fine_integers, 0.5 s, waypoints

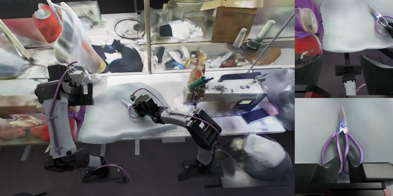R 341 81 87, 55 62 -55, 74 -68 -3, 19. L 275 325 313, 49 -1 -87, -1 -100 1, 87. Camera -108 10 932, 54 0 -84, -4 -100 -3
34052,8102,8672,-22603,-9693,-11937,1948,27484,32479,31293,30304,-74,7858,8700

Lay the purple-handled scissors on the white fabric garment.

34451,8095,7423,-23008,-9636,-12295,0,27493,32469,31310,30298,-75,7871,8700
